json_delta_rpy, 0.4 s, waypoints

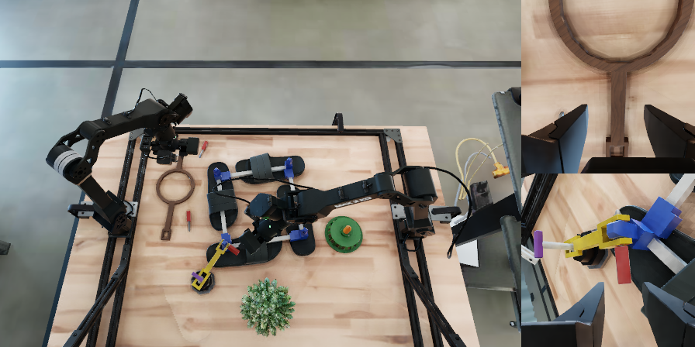R -73 58 114, -30 67 -68, 59 -43 -68, 25. L 230 299 78, 0 0 -100, 5 100 0, 39. Camera -294 14 1054, 43 0 -90, 1 -100 0

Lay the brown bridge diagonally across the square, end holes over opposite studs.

{"right": {"position": {"x": 0.0, "y": 0.2, "z": 0.3}, "rotation": {"roll": 0.1, "pitch": 0.0, "yaw": 0.0}, "grip": 0.32}, "left": {"position": {"x": 2.3, "y": 2.0, "z": -1.1}, "rotation": {"roll": -0.1, "pitch": 0.0, "yaw": 0.6}, "grip": 0.50}}
